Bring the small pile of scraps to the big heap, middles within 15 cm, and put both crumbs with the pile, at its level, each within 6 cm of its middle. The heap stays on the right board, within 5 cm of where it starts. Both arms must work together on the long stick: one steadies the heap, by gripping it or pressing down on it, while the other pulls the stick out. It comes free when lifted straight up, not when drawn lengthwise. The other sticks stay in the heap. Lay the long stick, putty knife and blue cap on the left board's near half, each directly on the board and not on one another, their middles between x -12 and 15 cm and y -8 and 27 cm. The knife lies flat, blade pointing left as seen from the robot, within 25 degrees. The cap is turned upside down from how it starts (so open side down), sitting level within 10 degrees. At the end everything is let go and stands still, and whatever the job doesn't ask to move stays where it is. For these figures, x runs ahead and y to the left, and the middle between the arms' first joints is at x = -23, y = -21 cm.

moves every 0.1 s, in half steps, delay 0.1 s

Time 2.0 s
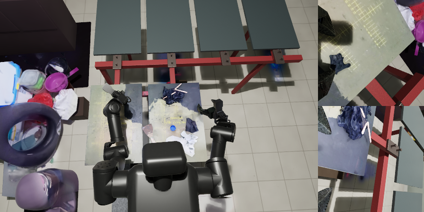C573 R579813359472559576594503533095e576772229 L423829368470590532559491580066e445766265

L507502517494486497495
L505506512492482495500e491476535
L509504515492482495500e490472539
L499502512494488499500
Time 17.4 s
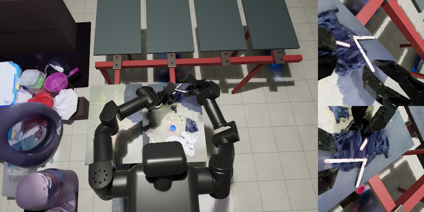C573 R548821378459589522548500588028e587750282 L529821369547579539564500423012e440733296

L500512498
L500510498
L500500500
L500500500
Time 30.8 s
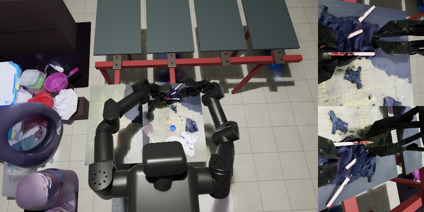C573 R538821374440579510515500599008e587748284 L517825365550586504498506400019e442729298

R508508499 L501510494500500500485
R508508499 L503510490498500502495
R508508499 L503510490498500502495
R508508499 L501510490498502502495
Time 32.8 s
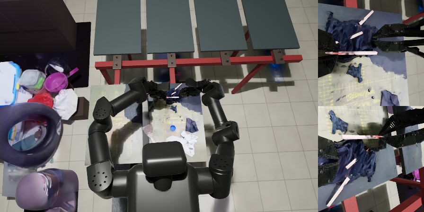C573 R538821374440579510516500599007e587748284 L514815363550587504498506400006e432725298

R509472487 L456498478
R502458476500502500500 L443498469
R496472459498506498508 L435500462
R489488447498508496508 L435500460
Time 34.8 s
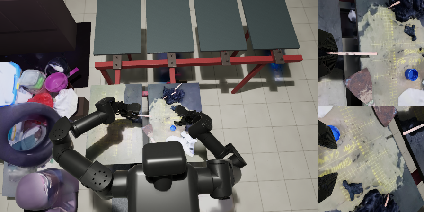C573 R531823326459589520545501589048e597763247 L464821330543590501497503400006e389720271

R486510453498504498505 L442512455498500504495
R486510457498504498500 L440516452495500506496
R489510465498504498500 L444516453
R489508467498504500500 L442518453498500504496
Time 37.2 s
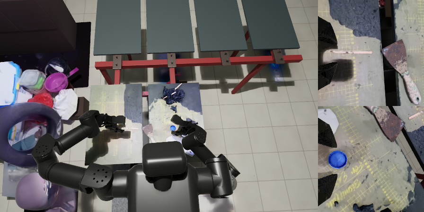C573 R527827312463591520550501586053e590768234 L440825311538593498496500400039e378716252

L500480504502500500506
L500482502
L500482502
Re483506486 L500482504
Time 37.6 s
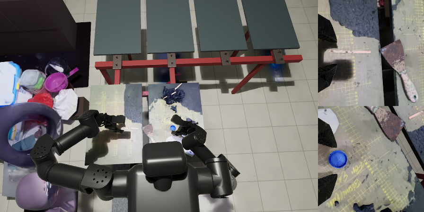C573 R528827312463591520551501586053e589768234 L440822311538593498496500400045e377715251

Re481508486 L500488504
R498504496 L500494504
L498496502
L498496502
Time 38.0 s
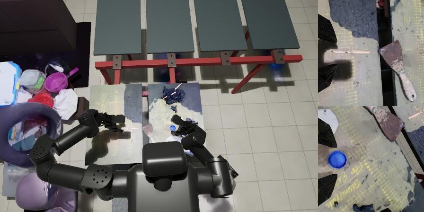C573 R527827312463591520551501586053e587769232 L440821311538593498496500400045e377714251

hold
hold
hold
hold
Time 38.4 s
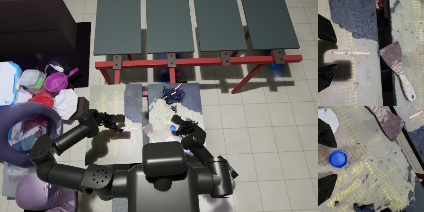C573 R528827312463591520550501586053e587769232 L440820311538593499496500400045e377714250

hold
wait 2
R494512497502500498507
R486526497502500498507
R487534493500500500506
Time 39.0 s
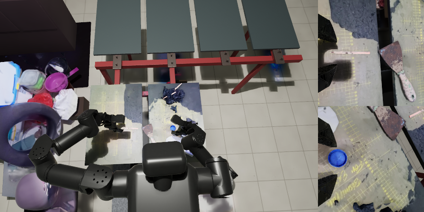C573 R527828312464591522551499586056e586769231 L440820311538593499496500400045e377714250

R493536493
R500526496
R500516496
R498506500500500500460
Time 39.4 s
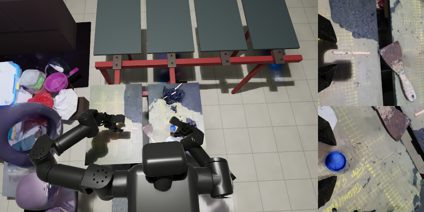C573 R526834311464591521550500586060e584770228 L440820311538593499496500400045e377714250

R498502500500500500460
R498500500500500500467
R500500500500500500482
R500500500500500500482
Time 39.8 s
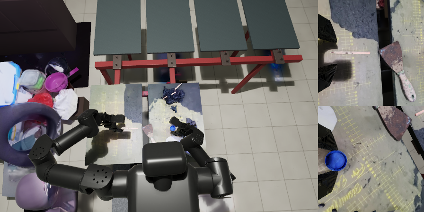C573 R526835311464591521551500586039e584770228 L440820311538593499496500400045e377714250

R500500500500500500482
R500482500
R500466500
R500446504
R500436504
R497456506
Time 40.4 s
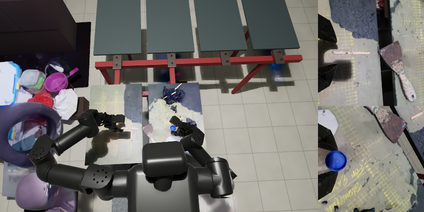C573 R526828310464591520551501586039e585769231 L440820311538593499496500400045e377714250

R497482508e496502502
Re493502493
hold
hold
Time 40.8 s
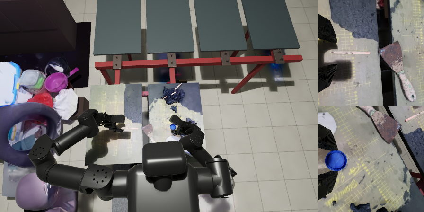C573 R526824311464591521550499586039e586769233 L440820311538593499496500400045e377714250

hold
hold
R498496502497502506490 L510496503503498494500
R491492505493502509490 L520494504505496488500
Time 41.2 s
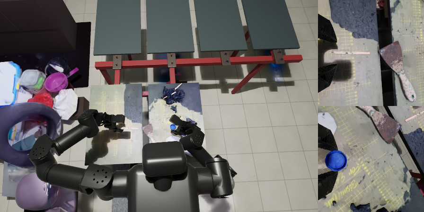C573 R526824311463591521551500586039e586769233 L440820311538592499496501400045e377714250

R485484511484502517490 L534488507512494481500
R480476518482502522490 L543484510514492473500
R481472528482502524490e477506534 L549482508515492469500
R478472524480502526490e477504536 L545484512517490469500
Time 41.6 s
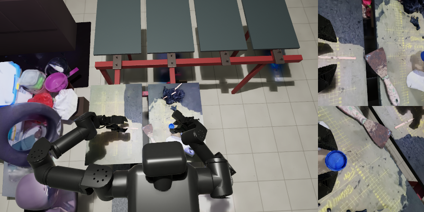C573 R522821312452587510550517585039e584770237 L449816313552585509501510400045e376714247

R478472526477504528490 L543484510517488469506
R480472526479504528490 L544486506515490469506
R482472526480502526490 L544488504515490469506
R478472522477502528490e500492546 L544490506515490469500
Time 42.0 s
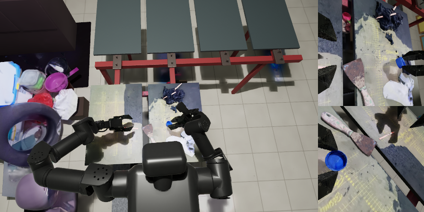C573 R517816315435576497545541579039e580770245 L459811317569568524512522403050e376715244

R480472526480502526490 L544490504515490467500
R486474527480504524490 L544490504515490467500
R480472522477502528490 L544494504513490469500
R478474522477502528490e502486544 L546492504515492469500
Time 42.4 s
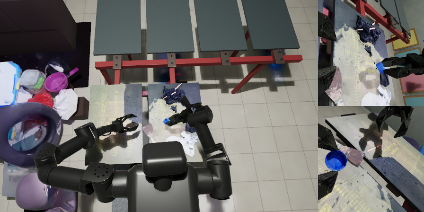C573 R513811318421560486536562570039e579769253 L468807319581546537525530408052e378721246

R480474524478502526490e508484547 L546490504515492469505
R488476525480502524490 L544492504515490469505
R482472522478502526490 L546492506515490469505e537572509
R478472522477502528490 L548492506515492469500e545578508
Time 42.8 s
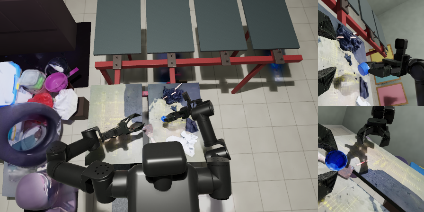C573 R509806322411541479522579558039e579766261 L478803321586521547538534414055e383732250

R476470522477502528490e498480544 L547486510517490467500
R478472522478502526490e504478543 L545488508515490469500
R494488518489502513490 L528496506508494481500
R491488513491500511490 L524498506507494485500
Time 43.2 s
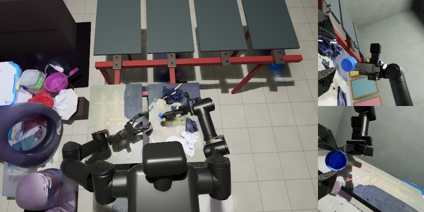C573 R504801325405520475507589544039e577763269 L487800323585497553550533420057e393746252

R487484509489500515490 L521492510510492483500
R485484511489500513490e504484526 L530492505508496483500
R487486509491500511490e512482525 L519494508507496489500
R499496508 L509496507505496494500
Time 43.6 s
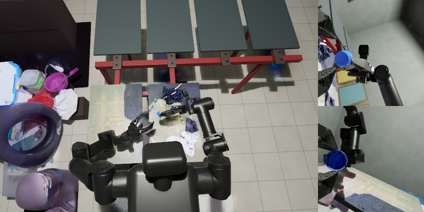C573 R501797327404508475498593537039e576761272 L492798324582485555557532424057e401753253

R499498506496500504490 L508498505503496494505
R496494504495500506490 L510496505503498492505
R494492503495500508490e509488517 L514494503505498490500
R491490505495500508490e510484519 L514496505505496490500
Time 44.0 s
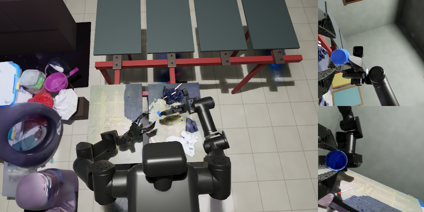C573 R501796328403503475494594534039e577759275 L494797324580479556560531426061e405757254

R499500506494500503490 L514496505503496492500
R498498504 L508498505
R498496502
hold
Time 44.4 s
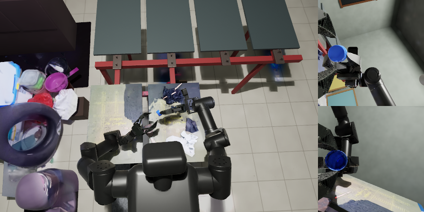C573 R500796328403499475492595531039e577758277 L496796325579475557562530427061e409759254

hold
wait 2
L509498509
L519496516
L519496514502500498500
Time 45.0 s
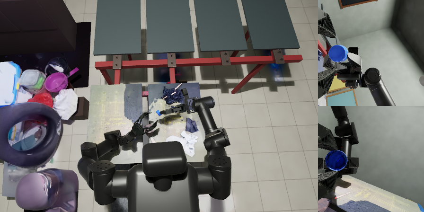C573 R500795329403499475491595531039e577758277 L497796326578475557563529428061e410760254

L515496511
Re513490507 L513500509
Re517490508 L511498511
R506508501 L513498511
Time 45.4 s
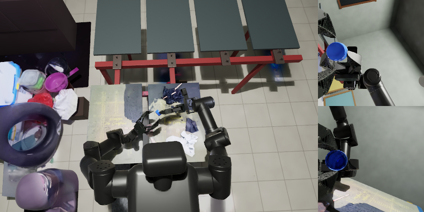C573 R500795328403498475490595531039e578757278 L500795328578473557563529428062e413761256

L509498509
L508500505
L508500505
L508500505500500500460
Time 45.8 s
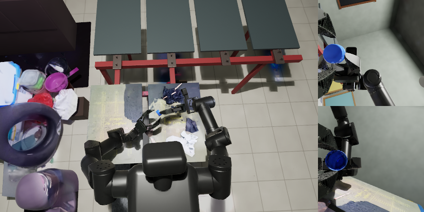C573 R500795328403499475491595531039e579756278 L502795330578473557563530428062e414761257

L504500502500502500460
L502500500500502500467
L500500500500500500482
L500500500500500500482
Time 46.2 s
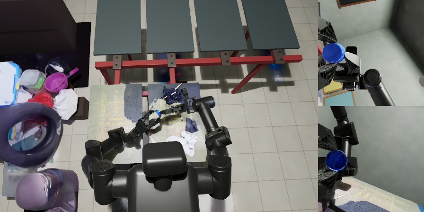C573 R500795329403499475491595531039e579756278 L502795330578473557563529428039e415761257

L500500500500500500482
R500500500502498500524
R502500500502498500524
R502500500502498498520e509490509
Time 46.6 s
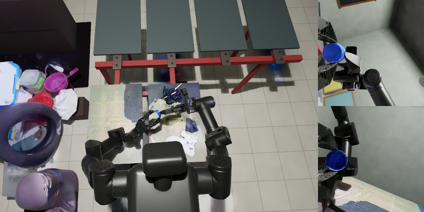C573 R500795329403499475491595531047e579756279 L502795330578473557563529428039e415761257

R500500500502498500509e509492507
hold
hold
hold
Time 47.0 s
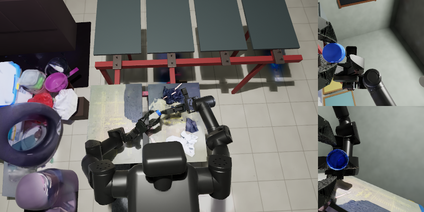C573 R500796328404500474491594532061e580755280 L502795330578473557563529428039e415761257

hold
hold
hold
hold
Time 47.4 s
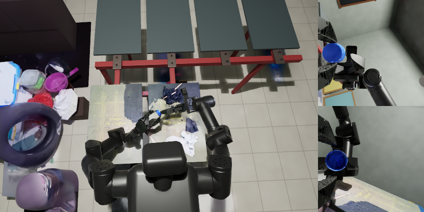C573 R500795328404499473490594532061e580755280 L502795330578473557563529428039e414761257

R517500512500502498500 L485504491500500502490
R532498523500502496500 L468508479498500504490
R540508524501508486500 L448518473491502515490
R537518517502514476500 L438524470486504525490
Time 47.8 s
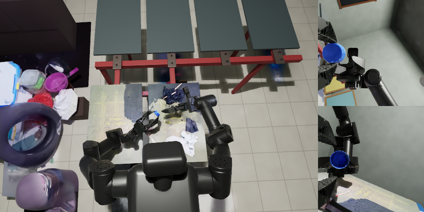C573 R504796331403502475494594532061e582754280 L498796328579476557562530427039e410759256

R528512506500512482500 L452514480490504519490
R524516498500512480494 L455512482488504519490
R524524498500516472494 L448520479484506527490
R520514498502512482495 L455512486488504521490
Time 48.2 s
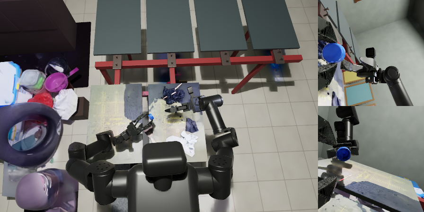C573 R509800333403520485514594532059e588755276 L488801324582495556555532423039e396749252

R518514496502512482494 L459508488488504521490
R522524496500516472500 L452516480484506527490e449438467
R524520498503520470494e508520457 L431520482483504533490e445426461
R522520498502520472500e498524458 L433516482483504533490
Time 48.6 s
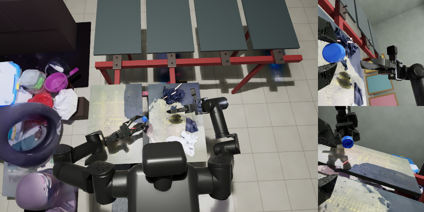C573 R514805334408538496535588531053e590758269 L477806321583518553546533417039e384736247

R526524496501520470494 L435516482481506532490
R522522498501520470500 L437514484481504532490
R522520498501520470494 L439516483483504533490
R528526497501520468500 L439514481483506533490
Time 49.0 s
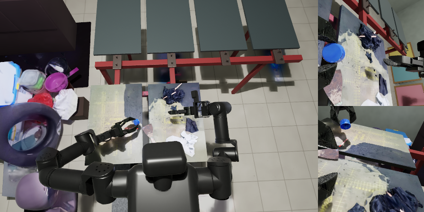C573 R519810334419559509559577525047e589762262 L463811317577545546535531412039e377722241

R528528497501520468495 L437516484481506532490
R523526494501518470500 L437512488483504531490
R521524494501518470494e489514467 L437512488483504533490
R518524496501520470495e503510466 L437514486483506533490
